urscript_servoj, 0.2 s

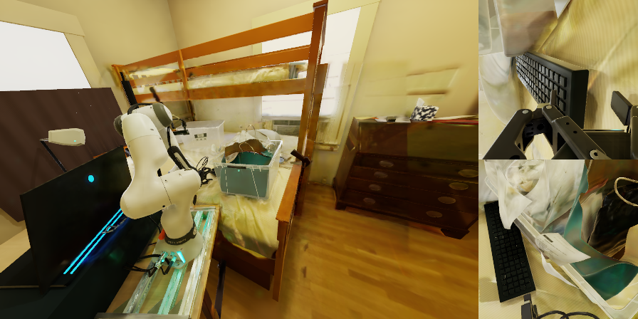R joints 130 36 -22 -130 -105 133 75, 570 2 31, 64 -63 -43, -33 28 -90, 65. Camera -380 -303 661, 88 7 -46, 3 -100 -8
servoj([2.2615, 0.6320, -0.3876, -2.2657, -1.8329, 2.3159, 1.3086])
rq_move(65)

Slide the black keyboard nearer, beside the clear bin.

servoj([2.2690, 0.6429, -0.3966, -2.2524, -1.8596, 2.2922, 1.3451])
